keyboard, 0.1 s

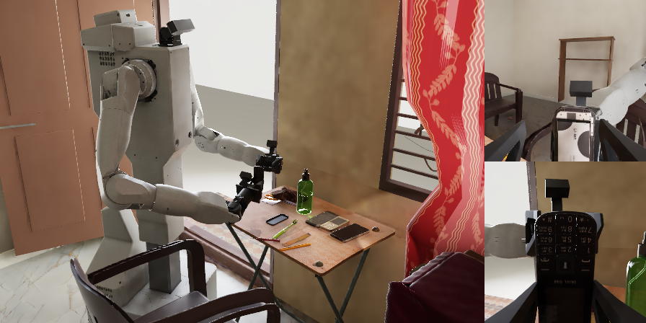R 63 719 1725, 46 -26 85, 88 4 -47, 45. L 95 662 1770, -29 -30 -91, -95 -2 31, 62. Camera 889, 0 34 94, 100 0 0

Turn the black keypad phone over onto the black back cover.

R> d2 f3 s2 k3 j2 x11 L> a2 r1 w13 i2 q3
